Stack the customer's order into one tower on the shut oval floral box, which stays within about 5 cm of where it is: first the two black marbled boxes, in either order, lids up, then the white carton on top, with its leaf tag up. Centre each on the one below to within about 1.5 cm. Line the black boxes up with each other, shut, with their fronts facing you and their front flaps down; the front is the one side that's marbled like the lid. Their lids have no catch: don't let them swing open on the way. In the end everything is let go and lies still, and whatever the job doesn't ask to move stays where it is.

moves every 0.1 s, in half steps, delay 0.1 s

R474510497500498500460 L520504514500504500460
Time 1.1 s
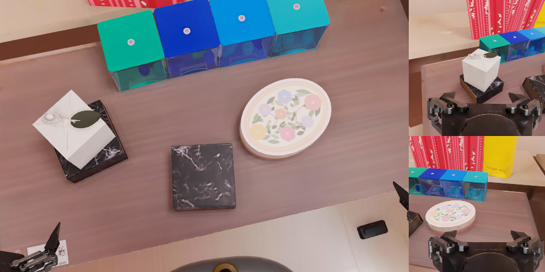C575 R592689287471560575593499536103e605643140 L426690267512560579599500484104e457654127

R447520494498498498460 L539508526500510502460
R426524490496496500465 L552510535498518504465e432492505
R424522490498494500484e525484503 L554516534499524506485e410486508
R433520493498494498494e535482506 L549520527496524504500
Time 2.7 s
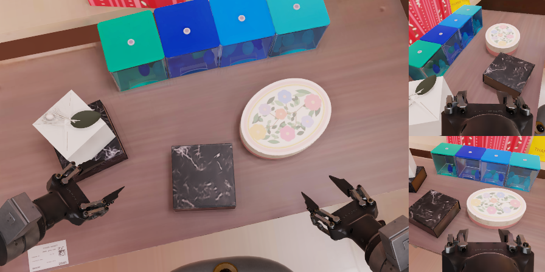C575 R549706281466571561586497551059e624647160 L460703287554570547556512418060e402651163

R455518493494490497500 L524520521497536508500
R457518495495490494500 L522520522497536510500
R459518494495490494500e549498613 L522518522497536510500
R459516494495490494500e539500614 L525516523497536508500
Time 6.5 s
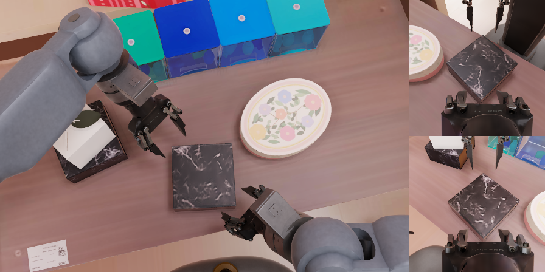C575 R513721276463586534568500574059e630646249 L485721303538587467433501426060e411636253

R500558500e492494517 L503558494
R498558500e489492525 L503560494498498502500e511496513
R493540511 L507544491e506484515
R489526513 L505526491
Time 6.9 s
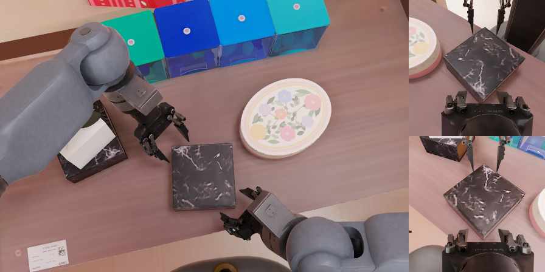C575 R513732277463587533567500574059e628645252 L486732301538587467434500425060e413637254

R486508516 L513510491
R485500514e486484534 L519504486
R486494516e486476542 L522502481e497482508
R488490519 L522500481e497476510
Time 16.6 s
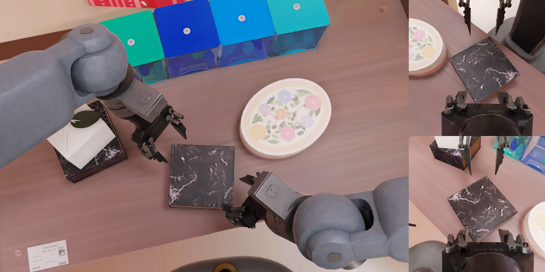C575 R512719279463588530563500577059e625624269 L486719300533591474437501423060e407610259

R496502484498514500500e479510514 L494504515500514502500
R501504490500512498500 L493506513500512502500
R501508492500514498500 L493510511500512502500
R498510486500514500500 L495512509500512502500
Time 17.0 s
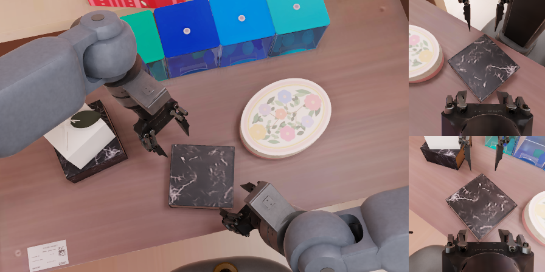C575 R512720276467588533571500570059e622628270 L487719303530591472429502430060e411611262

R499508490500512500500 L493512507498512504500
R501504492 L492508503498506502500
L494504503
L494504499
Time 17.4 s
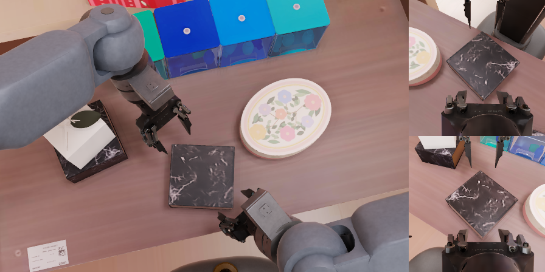C575 R512721275469588535574500567059e620631270 L486721304528591470426501433060e414612264

L496502498
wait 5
R496506500500508502500 L500506498496500498500
R494510499502516504500 L499510494493500493500
R491518495502520504500 L500516496491498491500
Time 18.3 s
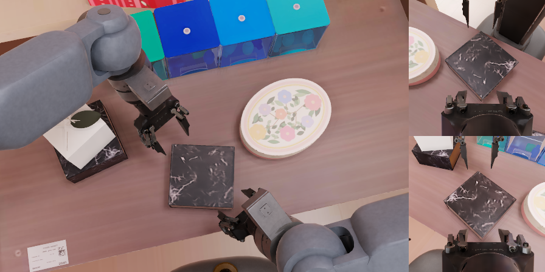C575 R512721275470588538579500562059e618634270 L486722303530590467425501433060e414613264

R491524495504522502500 L498520496489498491500
R492542497502514500500 L498538500493498495500
R494558497 L500554502
R499552508 L504550496e519518508
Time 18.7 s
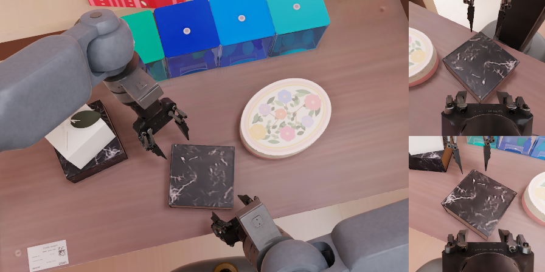C575 R510728275473587542584501554059e614641269 L486729302534587464426501432060e416618265

R495540511e493522489 L509538491
R488520515e493516493 L513516489
R488508515 L517504486
R486496518 L518500484
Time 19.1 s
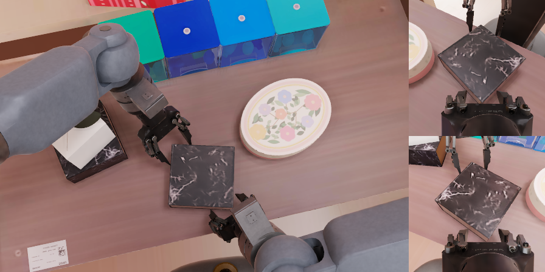C575 R509733277474587541585500553059e613644268 L488734300534587464427500432060e418620265

R486494522 L520498482
R486490520 L520496484
R486486520 L520494484
R488478519504500504500 L520486484
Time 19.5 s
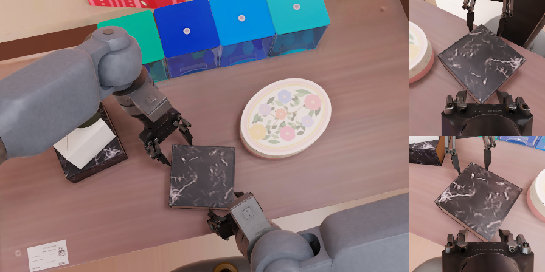C575 R509734277475588540584500554060e612643269 L487734300533588465427500431060e417619265

R486472520504500504500 L521478486498504496500
R486462520506500503500 L521470486496504496500
R486458520506500503500 L521466488496502496500
R486468520505500506500 L521476486
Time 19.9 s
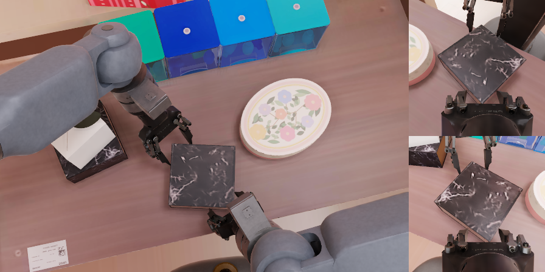C575 R509730277475588540584500554060e612643269 L487729300532588464427499431061e416617265

R486478520505500506500 L521488486497502494500
R486484520 L523494485497504494500
R488486519 L523496485497504494500
R488486519 L523496485
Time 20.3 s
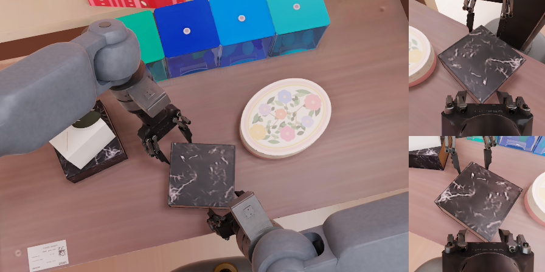C575 R508729277474588540584500554060e613642269 L487728300533588464427499431061e416616265

R486486520504500504500 L521496486
R486486520504500504500 L521496486
R486486520506500503500 L521496486
R486486520506500503500 L521496486
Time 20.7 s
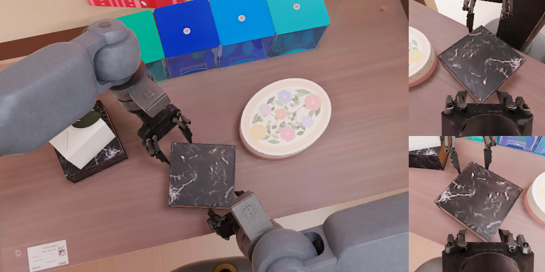C575 R508729277474588540584500554060e613642269 L487728300533587465427500432061e416616265

R486486520506500503500 L521496486
R486486520504500504500 L521496486
R486486520504500504500 L521496486
R486486520504500504500 L521496486
R486486520506500503500 L521496486
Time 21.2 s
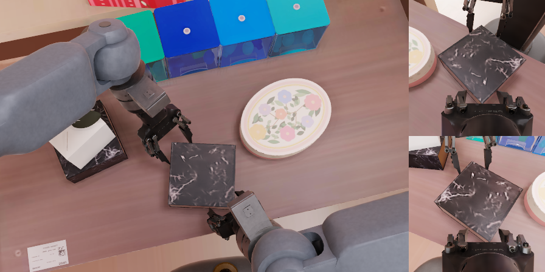C575 R508729277475588540584500554060e612642270 L487728300533587465427500432061e416616265

R486486520506500503500 L521496486
R488476519504498504500 L521486486498502496500
R488466521504498504500 L523476485498500496500
R497450528504492504500 L527462487498494496500
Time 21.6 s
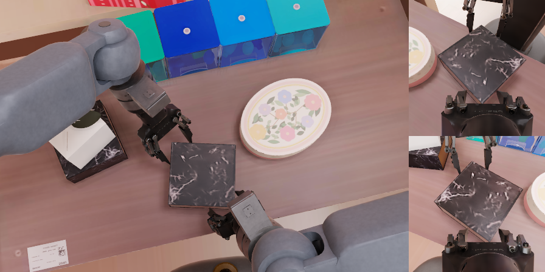C575 R509727277475588539584500554060e614640270 L487727300533588465428500431061e414615264

R506442534504486504500 L531452489498488496500
R517442542504478504500 L537452492499480494500
R523448548504472504500 L541456491499474494500
R528454551504468504500 L545462491497472494500
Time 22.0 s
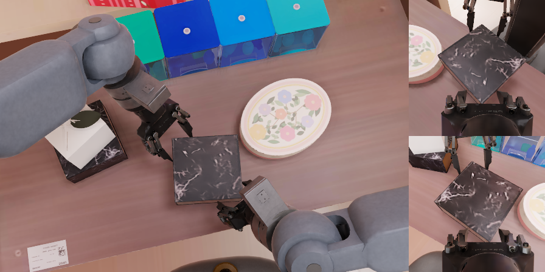C575 R514719281469589534575501567060e623629268 L489720301538588471440499420061e410612261

R532460553504466502500 L551464490497470494500
R532466553502466502500 L553468490499470494500
R530470551502466502500 L555470490499470492500
R530476551502466502500e523426491 L557472492499470492500
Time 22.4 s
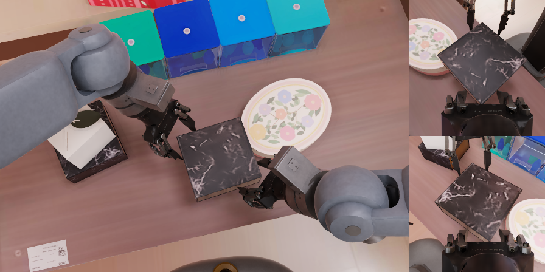C575 R522714290462589525556501583060e634614263 L494716302544588482462499407061e405611256

R527480547502466500500e512426501 L559474489499470492500
R525482548502464500500 L561474491501470494500e486524479
R523482546500464500500 L561476491501470494500e488528481
R523486542500464500500 L565476491501470492500
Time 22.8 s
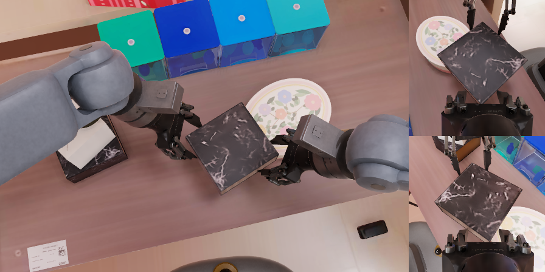C575 R531713298459590514533500594060e637602262 L499714303546588494487500401061e401614252

R518488540500464502500e484452518 L564476493499470492500
R514490539498464502500e477454527 L564478495501472492500
R515490541500464500500 L562478499501472492500
R512492537500462500500 L562478499501470494500
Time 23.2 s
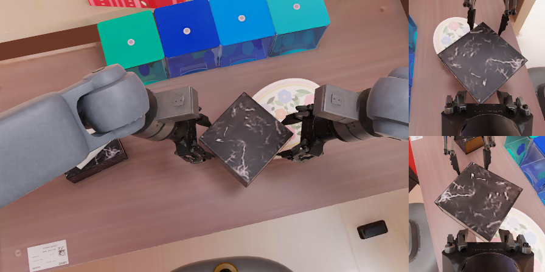C575 R538712307458591504509500600060e634595265 L506714304547588506512500401061e400617250

R510496537500462500500 L564480501501470494500e516492520
R512498535498462500500 L567482505503472494500e524462540
R510498533498462502500 L563480509506472495500
R507500531498462500500 L566480511506472495500
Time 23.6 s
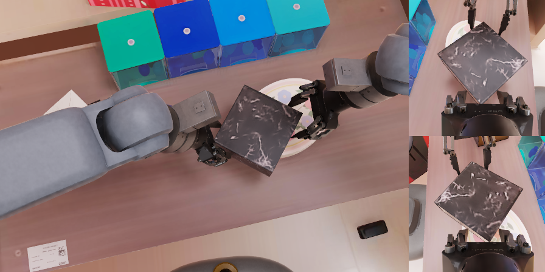C575 R543712316460592494484499599060e628592271 L513714305544588517538499407061e403618254

R505504528498462500500 L566484511504472496500e536504534
R503506530498462500500e462514534 L564486513506470495500
R505508528498462500500e459522533 L566486515506468495500
R505512528498462500500 L568488517503468494500e550524535
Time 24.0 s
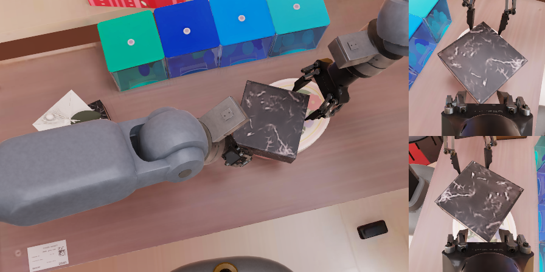C575 R548713324465592484459500591060e621593277 L521715305538588528559500419061e410621259

R505512530500464500500 L567486523505468493500e559510542
R499514526500468500500 L559490526506472495500
R496514521498470500500 L555492524506474495500
R491516513498476502500 L547494523506478495500e552502531
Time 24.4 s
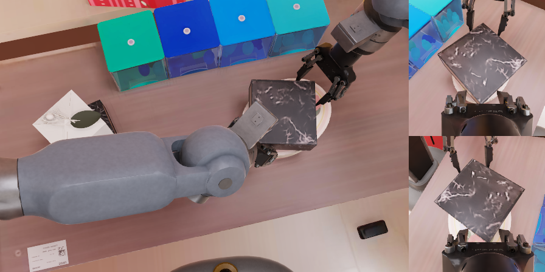C575 R552716331471593478440500580060e613596282 L530717307531588536575501433061e420625265

R491516509498480502500 L543492521506482495500e546488531
R486514504498486502500 L531492523506488495500
R484514500498488502500 L526494521504492496500
R481516492498490502500 L520500516504494498500
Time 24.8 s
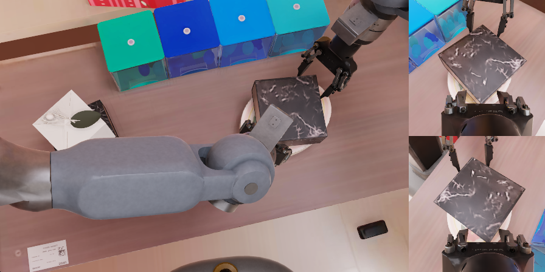C575 R554719334474593476432500574060e608599285 L534719308528588539581500441061e427626268

R483520488496494502500 L518502514504496498500e517494510
R487512493496496504500e496524500 L509498505e507486507
R496506500e500524500 L504494498
R503502508 L499494488
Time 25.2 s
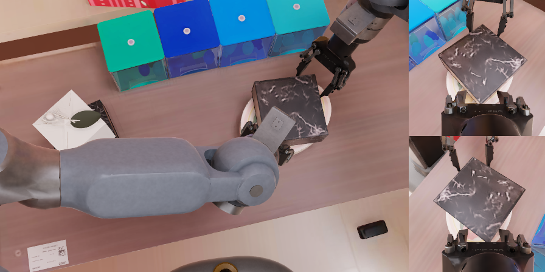C575 R554720335474593474430500572060e607602286 L535720308528587541582501443062e428626269

R510500515 L496496482
R514480519 L494482483
R514460515 L494464485
R507434511 L499436494
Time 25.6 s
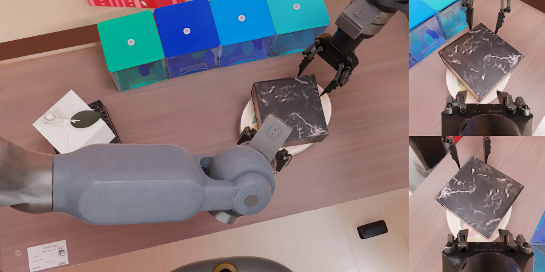C575 R556717337473592473430500571059e607602285 L533717305528587541582501443060e426624269

R501422506 L504420500
R498450502 L504444504
R498482500e510500495 L504478502
R502502496e506510497
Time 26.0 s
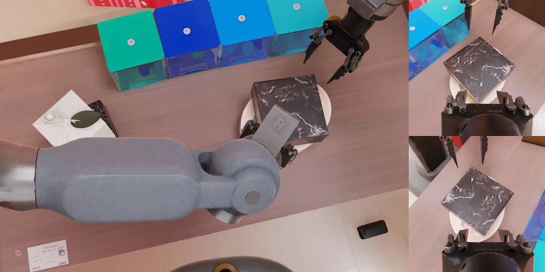C575 R556707338473593474430500571059e610597284 L534707305529587541582500442060e424620269

hold
hold
hold
R483498492500508500500 L472494503500508500500
R464494486498514502500 L442488506500514500500
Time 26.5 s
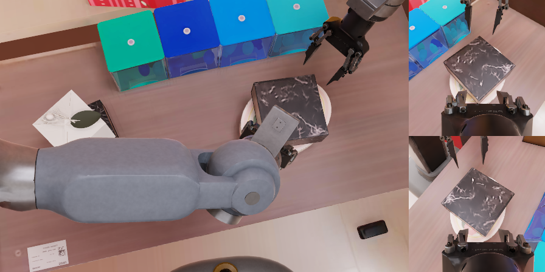C575 R555707337472593475432500573059e611598284 L533707304530587540580500440060e421618267

R451492479499516506500 L423484512500514502500
R447494480499516506500 L430482508500514500500
R449494477499516506500 L430482508500514500500e444432466
R466494486501510506500 L458490505500508500500e475436489
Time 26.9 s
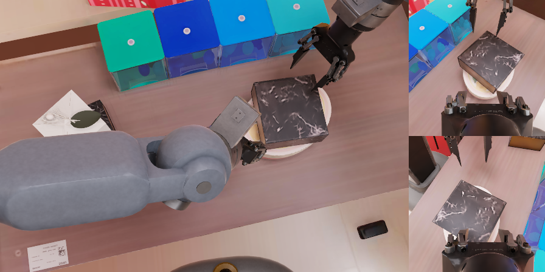C575 R545706334466591477442499581059e613597282 L517704306534587536573500432060e409611260

R468494487501510506500 L457486509502510502500
R460496486498514504500 L446486504500514502500
R447496480499516506500 L423482512500512502500
R466498486500510504500e511512493 L459488509500508500500e482446480
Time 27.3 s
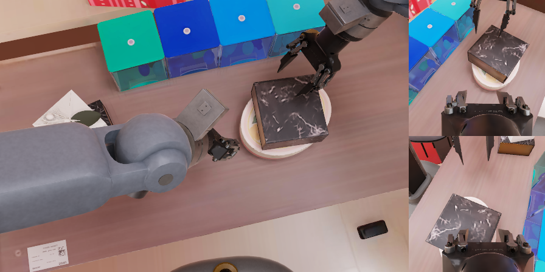C575 R538706331461590481450497587059e615597281 L507702307536587533567501426060e402600255

R468498483498510504500e513514493 L455488509500508500500e486440481
R458500482499514506500 L443484508502514502500
R449500477499516508500 L419482517502512502500
R468500483498510504500 L455490509500508500500
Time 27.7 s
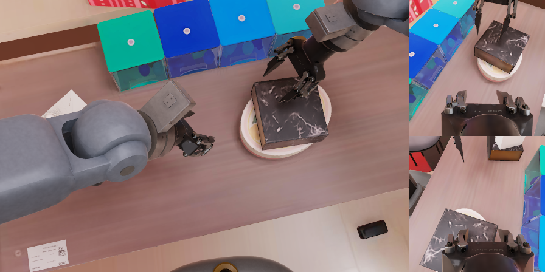C575 R530706328456589485459496591059e617599280 L496699308539587530560501420060e397591248

R468500483498510504500 L453488513500508502500e494454483
R458500486501514506500 L443486508500514502500e493444477
R449502475499516506500 L422480521502514504500
R468502483498510504500 L449488516500506502500
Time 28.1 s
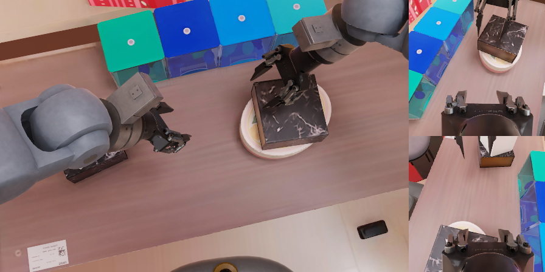C575 R523706326452587489469495595059e618600279 L485697309540588526553501415060e394584242

R468502483498508504500e506522495 L451488515500506500500
R460502486498516504500e507526493 L443486508500514500500e493468475
R449504475499516506500 L420484519502512502500e491466469
R466500482498508504500 L449486516502506502500
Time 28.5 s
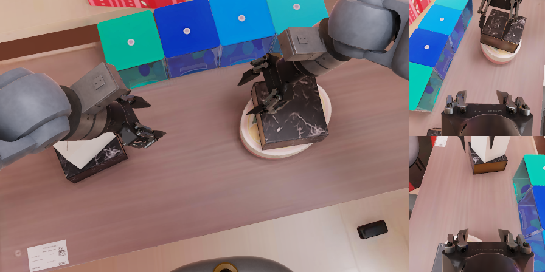C575 R516707323449586493478495597059e619604278 L475694310542588522546501411060e391580237

R468500483498510504500 L449488514500506502500
R458502486501516506500 L443486508500514500500
R449504473499516506500 L420484519502514502500
R470504481498508504500 L447490514500506502500
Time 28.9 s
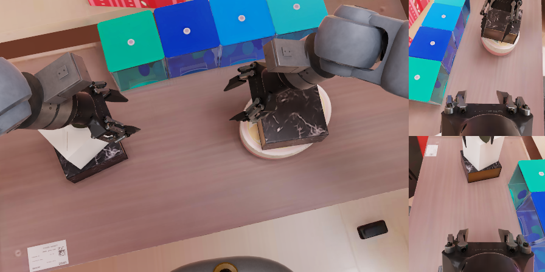C575 R509708320446584498488495599059e619607278 L463692311543588518538501407060e390577233

R466502486498508504500 L451490513500506502500
R458502486499516506500 L441488509500514500500
R447504474499516506500 L420486519502514502500
R468504479498508504500 L445490516500506502500
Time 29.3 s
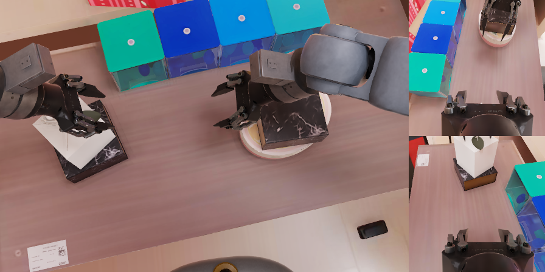C575 R501709317444583503498495600059e618611278 L453690312544588514530501405060e389577230

R466502482498508504500 L449490514500506502500
R458502488499516506500 L439490509500512502500e493514491
R447506474499516506500 L419490517502514502500e491518491
R468504481498508504500 L449494514500506500500
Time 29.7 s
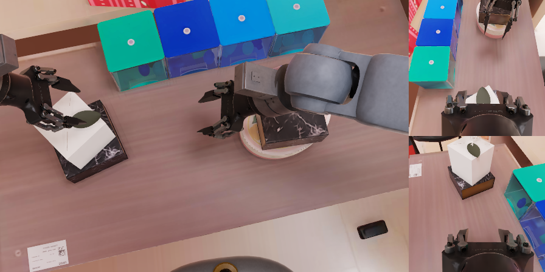C575 R494710315442581508508495600059e617615279 L442688314545589511522501402060e388577229

R468502481498508504500 L447498512500506502500
R458502488501516506500e481510510 L439496509500514502500
R447506474499516506500e473514513 L419498513500514502500
R470504479498508504500 L447500512500506502500
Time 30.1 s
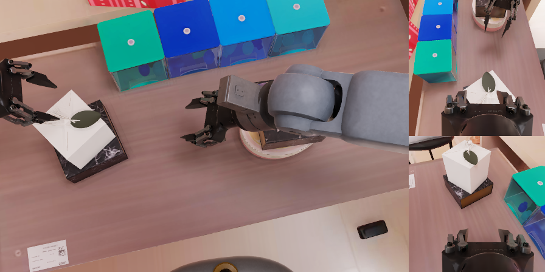C575 R486711312440579514518496598059e614619280 L431687315546589507513501401060e388579230

R470504483498510504500 L447506510500506502500e499520508
R460506488499516506500e475516511 L438510507500514502500e502526516
R457506479498510504500e471506515 L437510511500510502500
R462506480500512504500 L439520511500510502500
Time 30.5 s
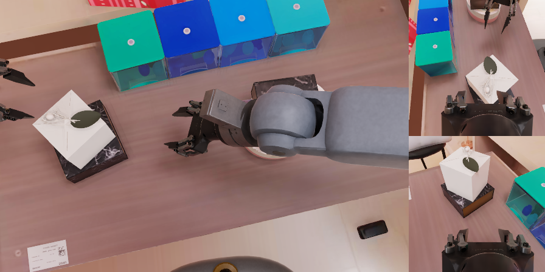C575 R480712308439577518526498597059e609622281 L420689316545589504507501400060e388583233

R456504485501516506500 L441530509500514502500
R463506476496510504500e471514509 L448528506498508502500
R462504482498512504500e467510512 L462538506498508502500
R458504488501516506500 L470554505500512502500
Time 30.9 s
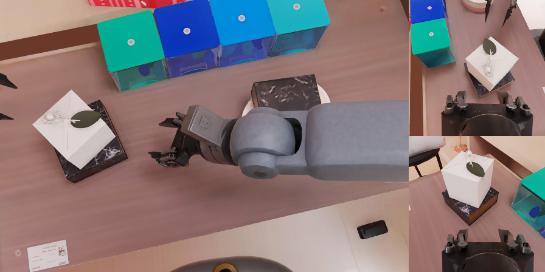C575 R473713307439576525536498593059e603626283 L411695317545589500498501400060e391587238

R463508478498510504500 L478548498498510502500
R468506481 L486546500
R467502492e467498514 L498544502
R467504490e465494514 L504548498
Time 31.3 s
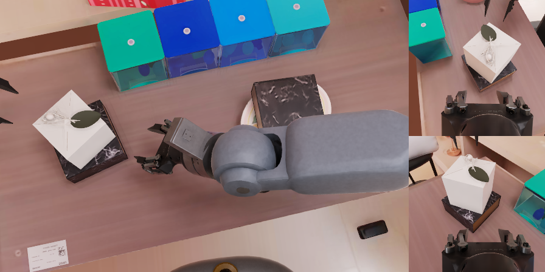C575 R465714302439575527540500592059e598629284 L409705317544590497494500400060e393592243

R482504498 L500534498
R486504498 L502526500e498520500
R486504498 L504522500e498518496
R485504496 L506520499
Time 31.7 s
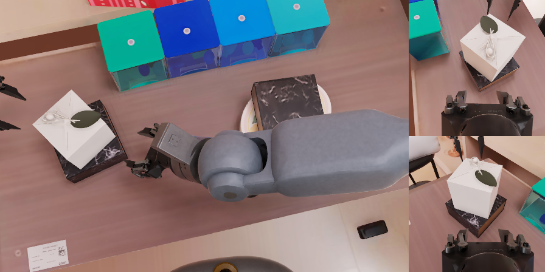C575 R462715301439575527540500592059e593629286 L410711317544590497493500400060e393596244

R488504497e483488510 L502516498
R490502499e485484510 L502514500
R492500501 L502512502
R494502503 L502512502
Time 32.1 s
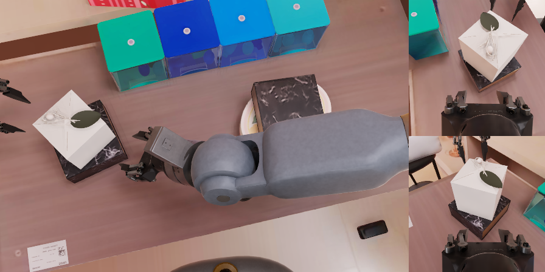C575 R460716301439575527540500592059e590628287 L411714316544590497494500400060e393598244

R492502499 L502510502
R494502499 L502510502
R496502498 L502506500
Re496492504
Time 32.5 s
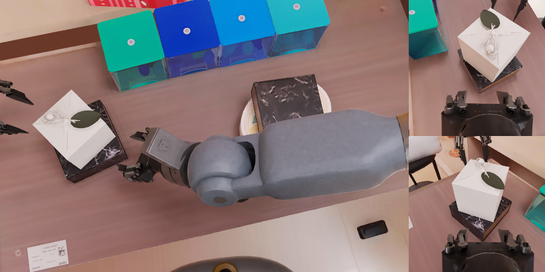C575 R458716300439575527540500592059e589628287 L411716316544590497494500400060e394598245

Re496492504
hold
hold
hold
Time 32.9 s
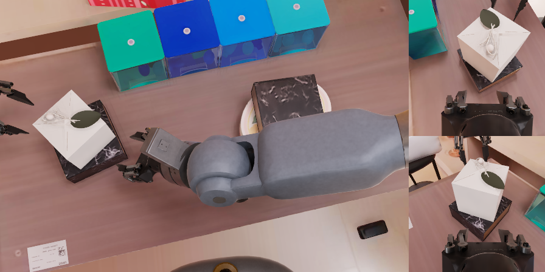C575 R458716300439575527540500591059e587628287 L411716316544590497493500400060e394599245

hold
R492522503 L508522499
R485544506 L516544496
R484564504 L521560488
R485566506 L519562488
R485562508e478548482 L517558488
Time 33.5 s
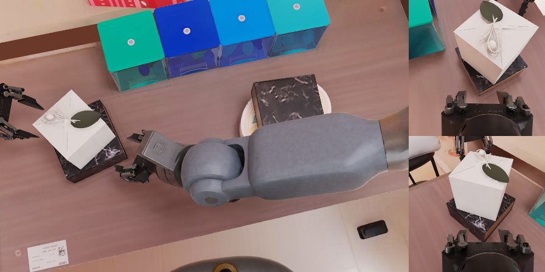C575 R455726301439574527540500592059e583633286 L415726315544590498494500400060e395603247

R483556508e482548480 L519554488e504538500
R483536508 L519534490e497526494
R479514508 L521516492
R479498508 L521504494
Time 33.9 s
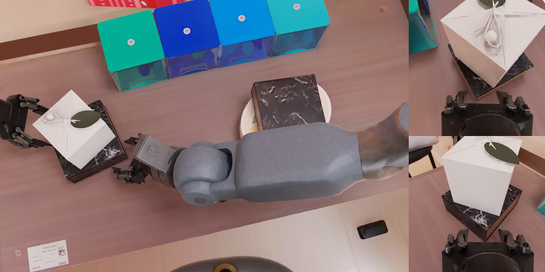C575 R451733303439575527540499591059e579639284 L418733313544590497494500400060e396607247

R480496502 L525500493
R484492500e493512495 L528500495
R480486498e493512495 L536500496
R481482496 L534496496
